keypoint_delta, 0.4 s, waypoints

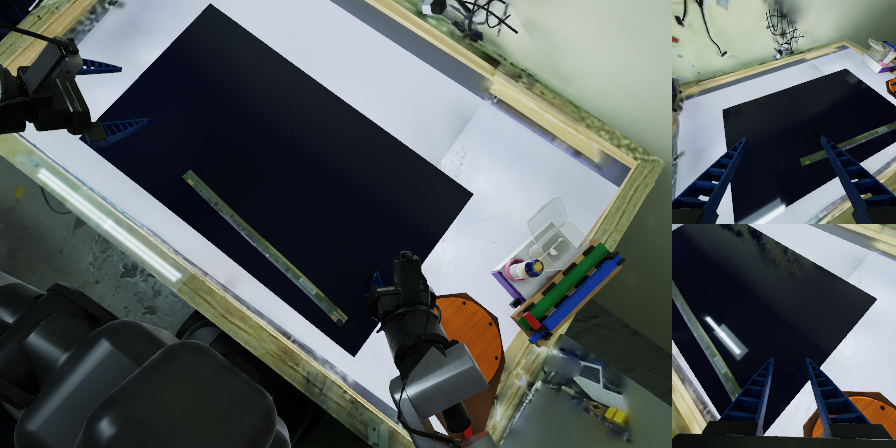R 135 832 71, -9 78 62, 99 3 11, 44. L -324 666 353, 71 57 41, 49 1 -87, 101. Camera 927, 4 98 20, 100 -4 0

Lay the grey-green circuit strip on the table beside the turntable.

R417517531458495472456495513
